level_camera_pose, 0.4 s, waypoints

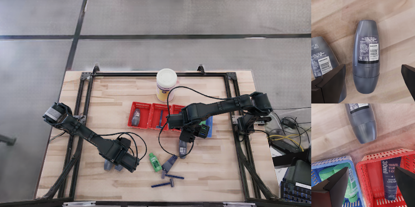R 147 936 274, 0 100 1, -93 0 36, 53. L -180 976 134, 0 100 0, 91 0 -41, 63. Camera 1050, -1 91 41, 100 1 0
R537734319500600501407500536053 L455744284500600500591500459063

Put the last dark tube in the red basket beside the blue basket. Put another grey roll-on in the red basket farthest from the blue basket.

R516743283500600501425499567053 L455744284500600500591501459063
